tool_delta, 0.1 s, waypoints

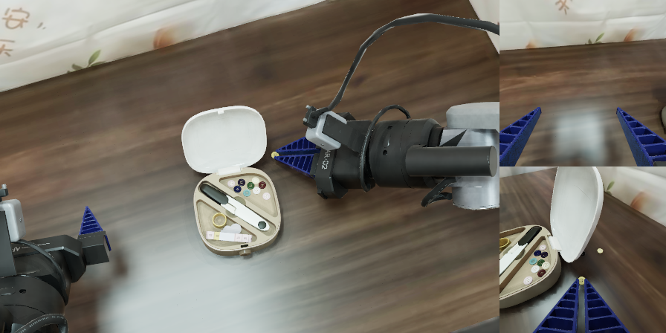R 46 848 338, -84 50 21, 23 -1 97, 9. L -260 766 217, -13 57 81, 99 -2 17, 103. Camera 881, 0 94 35, 100 0 0

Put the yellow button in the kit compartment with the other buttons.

R529452469478485517494
